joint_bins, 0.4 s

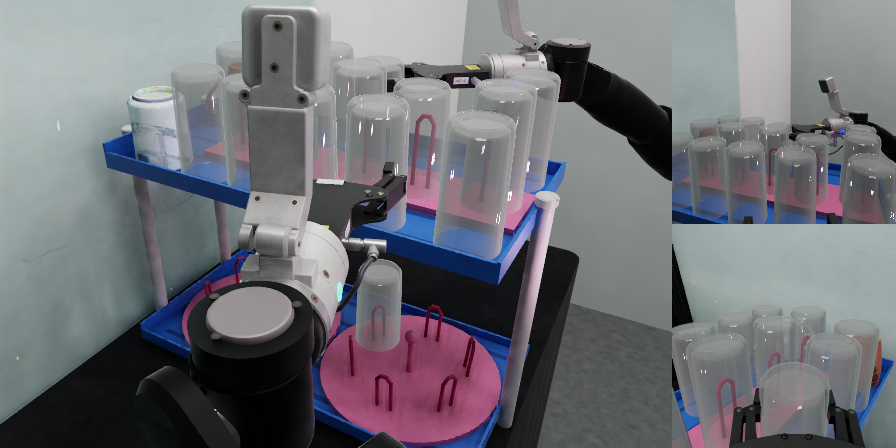R joints 23 46 -14 -122 62 31 1, 507 -116 414, 78 62 1, 62 -78 0, 57. L joints 2 62 -20 -111 -69 27 -56, 397 181 421, 34 -94 0, -94 -34 0, 71. Camera 165 589 631, 44 -75 -49, -86 -50 0

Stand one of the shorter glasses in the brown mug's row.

126 128 128 128 127 125 130 255 128 128 128 128 128 128 128 255
